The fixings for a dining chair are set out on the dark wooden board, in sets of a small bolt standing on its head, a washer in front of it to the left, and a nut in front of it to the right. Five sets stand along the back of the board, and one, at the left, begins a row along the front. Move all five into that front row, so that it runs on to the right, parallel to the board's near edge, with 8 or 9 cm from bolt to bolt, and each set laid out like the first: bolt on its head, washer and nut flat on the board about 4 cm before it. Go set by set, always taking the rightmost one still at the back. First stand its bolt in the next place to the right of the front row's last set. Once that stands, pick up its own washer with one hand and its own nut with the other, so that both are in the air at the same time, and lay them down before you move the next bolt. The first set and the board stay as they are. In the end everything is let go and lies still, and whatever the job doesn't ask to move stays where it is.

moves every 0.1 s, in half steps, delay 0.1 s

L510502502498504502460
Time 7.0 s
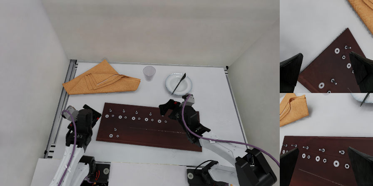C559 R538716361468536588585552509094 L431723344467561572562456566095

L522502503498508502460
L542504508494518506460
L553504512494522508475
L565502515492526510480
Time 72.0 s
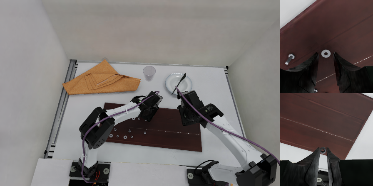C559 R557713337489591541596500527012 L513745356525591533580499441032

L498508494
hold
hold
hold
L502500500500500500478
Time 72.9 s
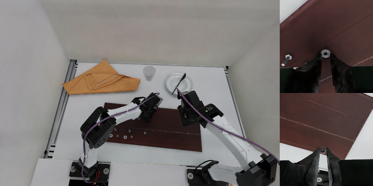C559 R557714337489591541597500526012 L513746355525591532580500440019

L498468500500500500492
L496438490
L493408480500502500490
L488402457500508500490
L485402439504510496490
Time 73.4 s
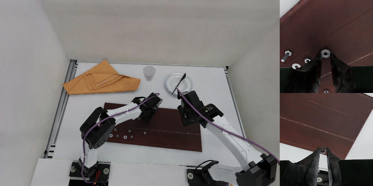C559 R557714337489591541597500526012 L512743352523593530579500439019

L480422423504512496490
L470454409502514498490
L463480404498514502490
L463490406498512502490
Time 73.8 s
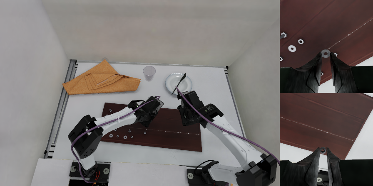C559 R557714337489591541597500526012 L510735340528591530574499432019

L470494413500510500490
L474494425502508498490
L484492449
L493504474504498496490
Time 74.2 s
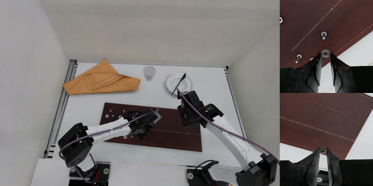C559 R557714337489591541597500526012 L505737325528593525567500425019

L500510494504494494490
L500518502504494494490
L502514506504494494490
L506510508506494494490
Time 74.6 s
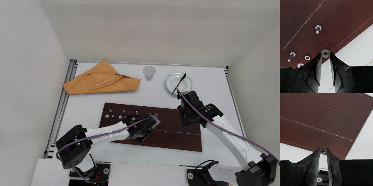C559 R557714337490591541597500526012 L504740323529593525566500425019

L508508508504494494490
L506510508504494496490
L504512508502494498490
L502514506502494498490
